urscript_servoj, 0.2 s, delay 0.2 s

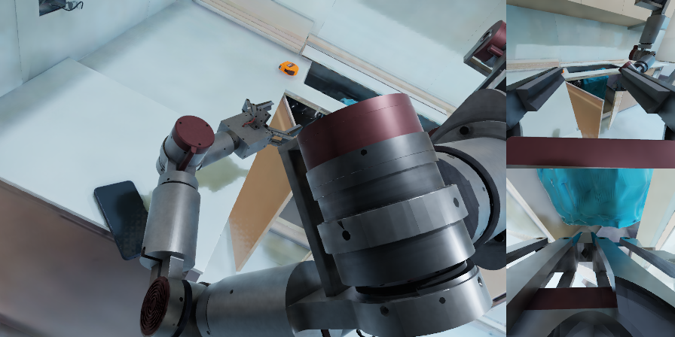R joints 94 -92 -116 -74 -37 113 40, 91 -516 -144, -3 -81 -58, -2 -58 81, 0. L joints 65 85 -60 -80 -102 46 79, 318 -28 156, 0 -100 -2, -100 0 2, 81. Camera 42 669 621, 28 -69 -66, -70 -62 35
servoj([1.6360, -1.6004, -2.0233, -1.2927, -0.6379, 1.9771, 0.6989]) # right
rq_move(255) # right
servoj([1.1316, 1.4810, -1.0532, -1.3902, -1.7769, 0.7960, 1.3777]) # left
rq_move(4) # left

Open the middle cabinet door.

servoj([1.6009, -1.6394, -2.0597, -1.3046, -0.6646, 1.9967, 0.7335]) # right
rq_move(254) # right
rq_move(0) # left
